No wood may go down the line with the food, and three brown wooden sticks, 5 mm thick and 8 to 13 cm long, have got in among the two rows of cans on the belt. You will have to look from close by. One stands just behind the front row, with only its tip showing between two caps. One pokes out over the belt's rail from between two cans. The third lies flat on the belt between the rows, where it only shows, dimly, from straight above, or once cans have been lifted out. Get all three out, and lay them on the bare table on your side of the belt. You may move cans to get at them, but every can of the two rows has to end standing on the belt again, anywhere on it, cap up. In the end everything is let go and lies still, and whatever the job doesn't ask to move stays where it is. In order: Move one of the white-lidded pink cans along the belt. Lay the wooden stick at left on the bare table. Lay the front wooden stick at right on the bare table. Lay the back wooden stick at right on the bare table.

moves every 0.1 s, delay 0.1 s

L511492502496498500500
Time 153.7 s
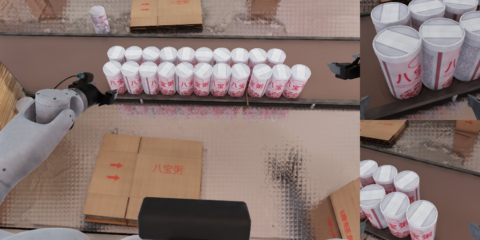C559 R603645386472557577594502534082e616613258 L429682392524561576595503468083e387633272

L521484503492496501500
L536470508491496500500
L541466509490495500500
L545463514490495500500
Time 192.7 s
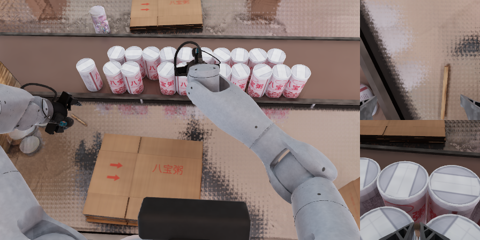C559 R503677415494558581600500508004e558644303 L400700379523584549453553430070e407583305

R500450498
R500450498
R500454498
R500459498
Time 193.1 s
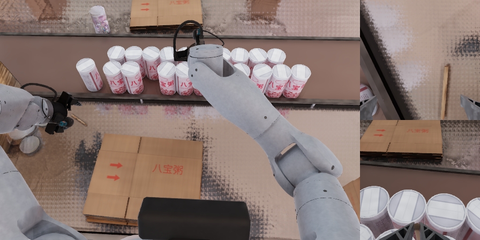C559 R503658414494558581600500508004e559641305 L400700379523584549453553430070e407583305

R498476499
R498490500
hold
hold
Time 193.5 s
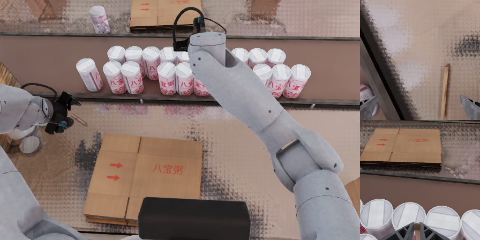C559 R503650413493558582600500508004e559639307 L400700379523584549453553430070e407583305

hold
R507504489493501500497
R514508478486501499497
R518508474484502499497
R518509472483502500497e512491503
R509505484490501500497e517485505
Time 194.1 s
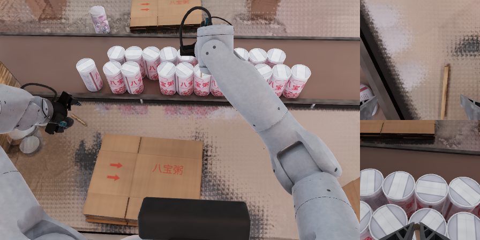C559 R508654403495574568600501506004e559639306 L400700379523584549453553430070e407583305

R519503488492502497497
R521510478486502498497
R516507485491502499497e517487502
R517509486492502498497
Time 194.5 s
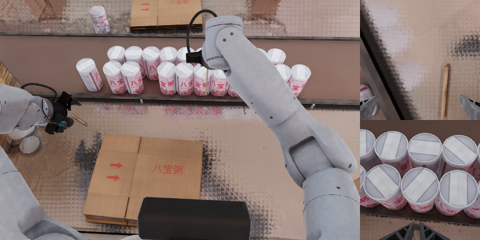C559 R513658395496584554600502504004e566634307 L400700379523584549453553430070e407583305

R519516479488501498497
R524515482490502497497
R523517483491502498497
R520522481491502498497
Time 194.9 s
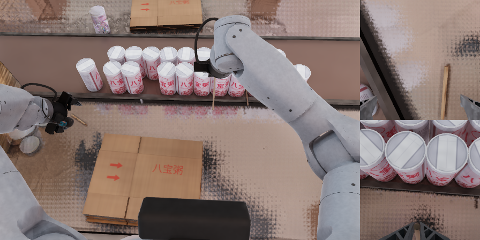C559 R518664386497592540600502503004e575627307 L400700379523584549453553430070e407583305

R520523480491502498497e518489495
R519525480491502498497e517489495
R520525482492502498497
R518526482492501499497
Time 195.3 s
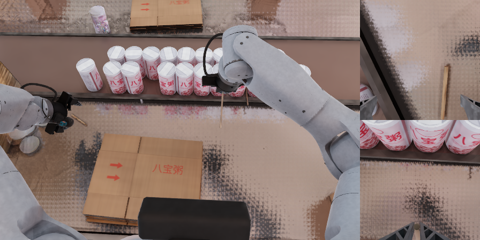C559 R525674378499596527600501501004e581623305 L400700379523584549453553430070e407583305

R516529481491501499497
R516531480491501499497e512491496
R516530482492501499497e512487497
R518529496495502497497
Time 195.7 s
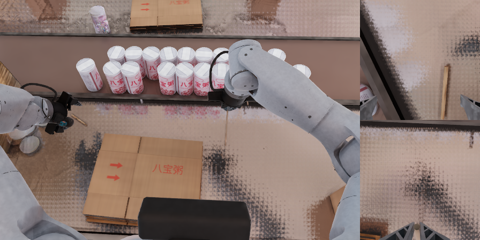C559 R529685369498599515600502501004e584624303 L400700379523584549453553430070e407583305

R511533504496502499497
R504527502497501500497
R501526506e491495507
R500529514e486495510
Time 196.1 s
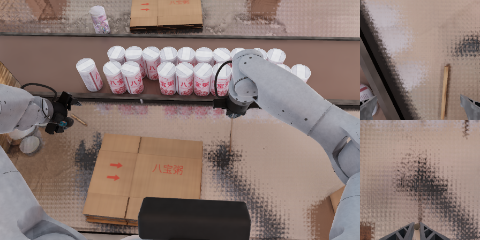C559 R533697370499599511600501499004e584624303 L400700379523584549453553430070e407583305

R504518511
R501519507
R500524508
R501520503
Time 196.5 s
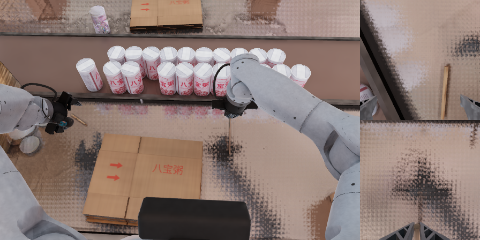C559 R533705375499599511600501499004e580624306 L400700379523584549453553430070e407583305

R500517501
R500517502e492499504
R500517501e492498504
R502509502
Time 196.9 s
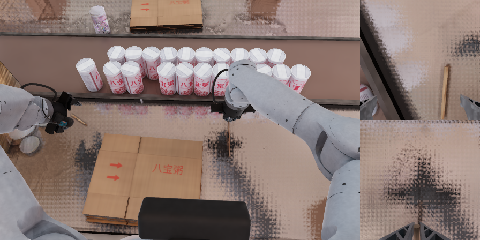C559 R533712376499599510600501499004e576626307 L400700379523584549453553430070e407583305

R502507502
R501508501
R501510500
R501510500
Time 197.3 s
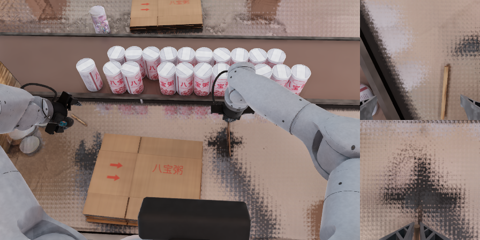C559 R533714377499599511600501499004e575626307 L400700379523584549453553430070e407583305

R501510500e495497503
R501509500e495496504
R502504501
R501502501500500499517
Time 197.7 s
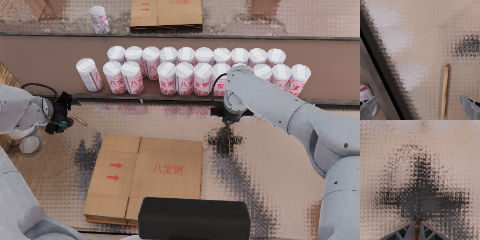C559 R533718377499599510600501499004e573626308 L400700379523584549453553430070e407583305

R501501501500500499517
R501501500500500500512
R501500500
hold
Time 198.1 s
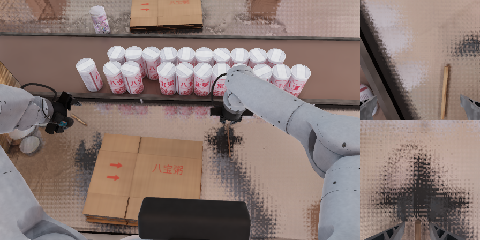C559 R533718377500599510600501499019e573626308 L400700379523584549453553430070e407583305

hold
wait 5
R500484500
R500469500
R505458507506500500500
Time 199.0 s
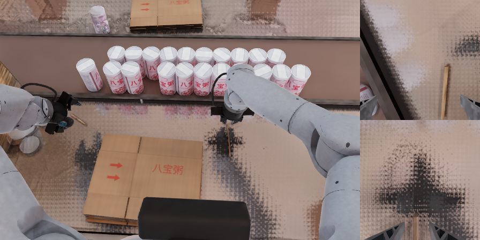C559 R533714376500600509600500499019e575624308 L400700379523584549453553430070e407583305

R512456511511501500500
R520472514515501500506
R525489517518501500506
R516500506510501501500
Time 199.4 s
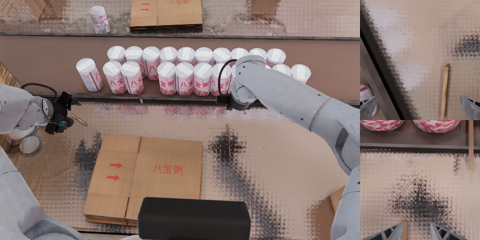C559 R539701382501596528600499498023e584619304 L400700379523584549453553430070e407583305

R514503503508502501500
R514502509511501500500
R516503506510501500500
R509503502506501501500
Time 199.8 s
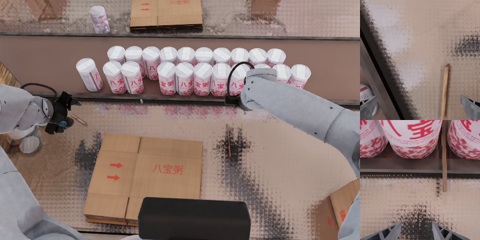C559 R545701385502590543600499497024e591619300 L400700379523584549453553430070e407583305

R507503502504501501500
R507502504505501500500
R508502503505501500500
R507502502505500500500
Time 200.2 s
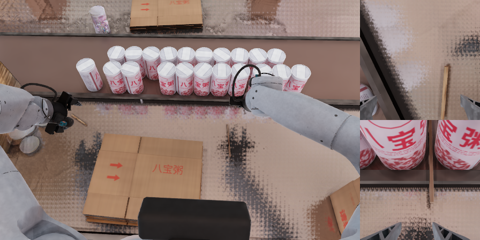C559 R548701387503587550600500495024e594620297 L400700379523584549453553430070e407583305

R507502503505500500500
R506502503504500500500
R506502502504501500500
R503502501
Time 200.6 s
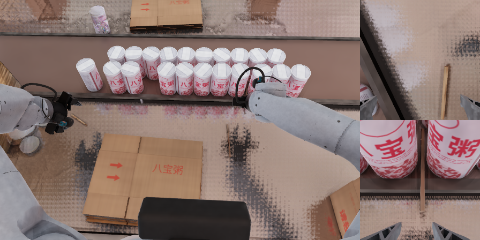C559 R551701389503583556600500495024e595621295 L400700379523584549453553430070e407583305

R501502499
hold
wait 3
R500509506
R500517512500499500500
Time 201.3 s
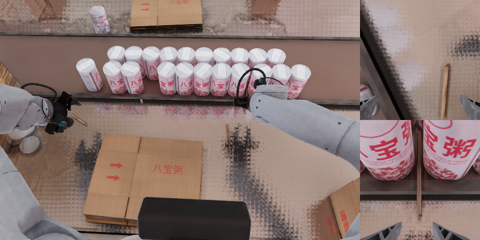C559 R552702389503582557600500495024e595621295 L400700379523584549453553430070e407583305

R499521513
R499521512
R499518509
R498515507
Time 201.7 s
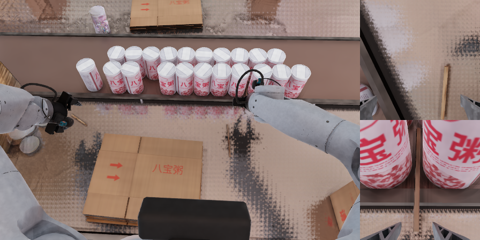C559 R552709394503582557600500495024e591624298 L400700379523584549453553430070e407583305

R498508504
R498503501
R499500500500499500475
R499500500500499500475
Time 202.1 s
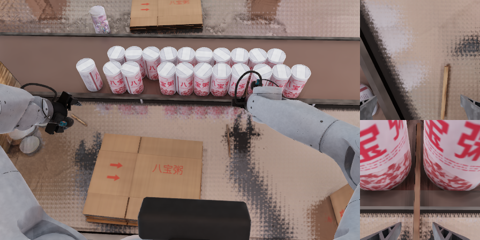C559 R552712396503582557600500496018e589626299 L400700379523584549453553430070e407583305

R500500500500500500489
hold
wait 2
R500495491
R499490481
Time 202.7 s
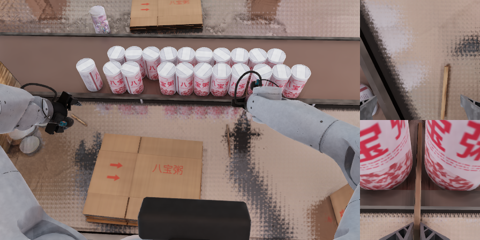C559 R552712395503582557600500496004e590625298 L400700379523584549453553430070e407583305

R500486473
R501484470
R502489480
R502490482
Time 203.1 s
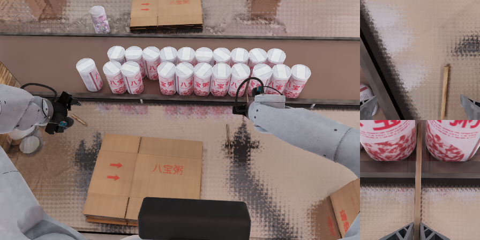C559 R551707385503582557600499496004e596623293 L400700379523584549453553430070e407583305

R501489479
R500489479
R501492484
R501493488
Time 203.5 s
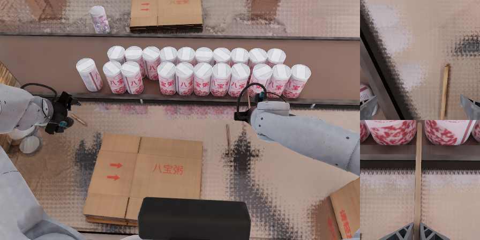C559 R551703377503582557600500496004e601621289 L400700379523584549453553430070e407583305

R501494490
R500495491
R500496493
R500496493
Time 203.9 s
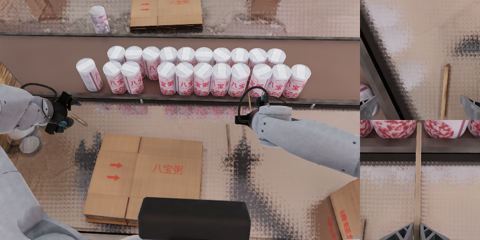C559 R551702373503582557600500496004e603620286 L400700379523584549453553430070e407583305

R501496493
R501496494
R501497495
R500498497
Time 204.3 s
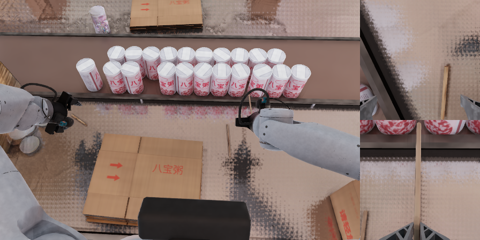C559 R551700370503582557600500496004e604619285 L400700379523584549453553430070e407583305

hold
hold
hold
R500504486502501500497
R499508472504501500497
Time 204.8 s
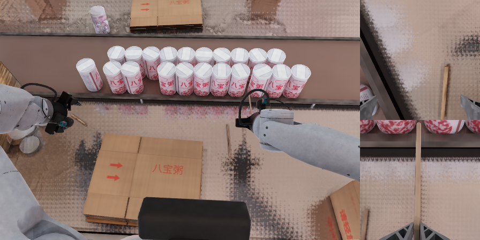C559 R551700369503581558600500495004e605619284 L400700379523584549453553430070e407583305

R499510474
R500517481
R500522485502500500497
R499522484
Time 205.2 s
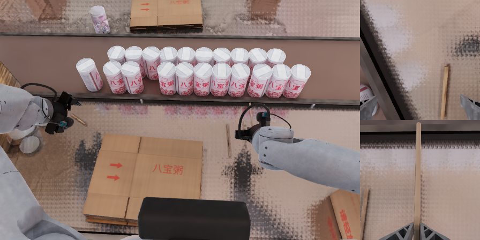C559 R550704361503579562600500495004e607621280 L400700379523584549453553430070e407583305

R499520489
R499517496
R499517497
R498510498
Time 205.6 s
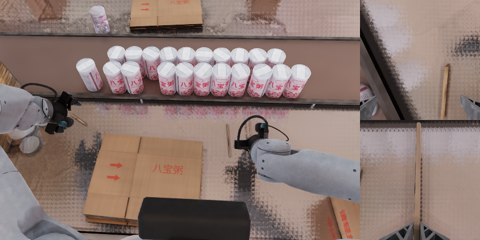C559 R550712358503579562600500495004e606624280 L400700379523584549453553430070e407583305

R499509498
R499509499
R499510498
R498508499
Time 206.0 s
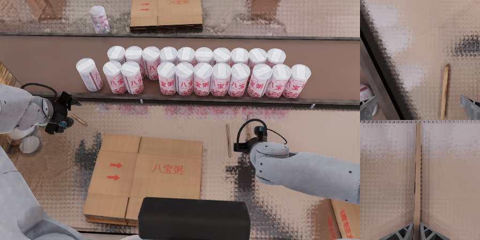C559 R550715357503579562600500495004e605625280 L400700379523584549453553430070e407583305

R499508499
R499508499
R499507498
R498504499500500500517
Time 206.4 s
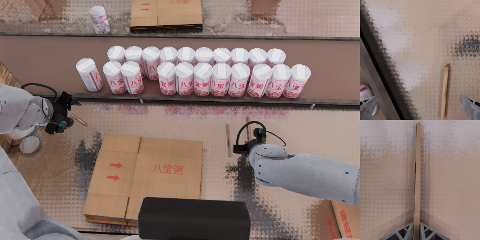C559 R550718357503579562600500495004e605626280 L400700379523584549453553430070e407583305

R498501499500500500517
R499501500500500500512
hold
hold
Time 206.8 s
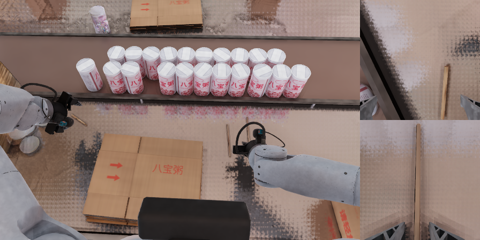C559 R550718357504579562600500494019e604626281 L400700379523584549453553430070e407583305

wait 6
R500490499
R500480497
R501468498500500500540
R502463497500500500540
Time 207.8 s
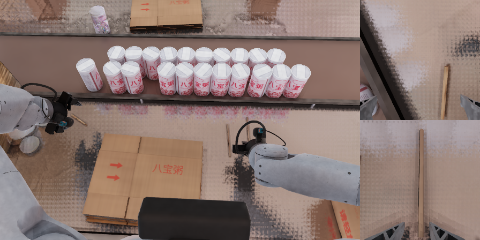C559 R549714356503579561600500495026e606625280 L400700379523584549453553430070e407583305

R502465499501500500536
R502471499501500500517
R502483500501500500507
R502493501
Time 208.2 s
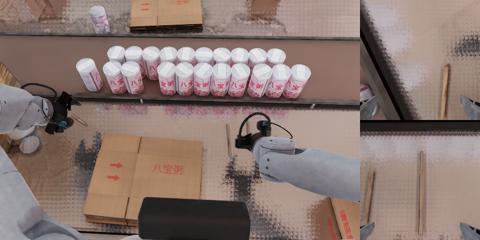C559 R549702355503579561600500495069e609620277 L400700379523584549453553430070e407583305

R501499500
hold
hold
hold
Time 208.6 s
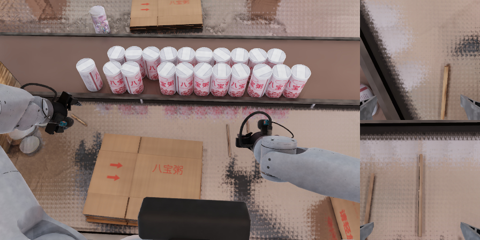C559 R550701355503579562600500495069e609619276 L400700379523584549453553430070e407583305

hold
hold
hold
hold
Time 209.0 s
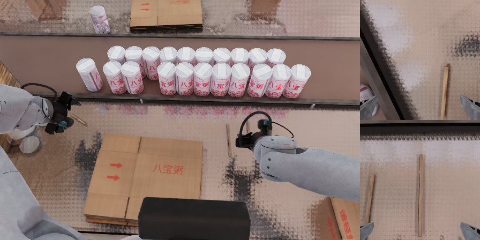C559 R550701355503579562600500495069e609619276 L400700379523584549453553430070e407583305

hold
hold
hold
hold
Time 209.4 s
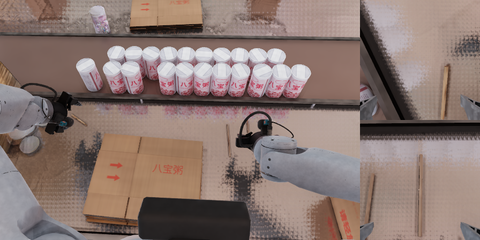C559 R550701355503579562600500495069e609619276 L400700379523584549453553430070e407583305

done
